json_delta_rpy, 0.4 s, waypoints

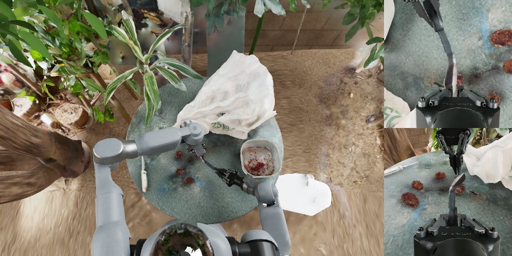R 366 -160 65, 51 66 -55, 78 -62 -3, 23. L 472 -58 84, 6 -12 -99, -43 89 -14, 8. Camera 61 -25 1313, 41 0 -91, -2 -100 -1

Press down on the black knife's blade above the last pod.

{"right": {"position": {"x": -41.9, "y": -36.9, "z": -2.1}, "rotation": {"roll": -0.5, "pitch": 0.0, "yaw": 0.0}, "grip": 0.00}, "left": {"position": {"x": -10.5, "y": 27.6, "z": 11.5}, "rotation": {"roll": 0.1, "pitch": -0.3, "yaw": 0.3}, "grip": 0.81}}
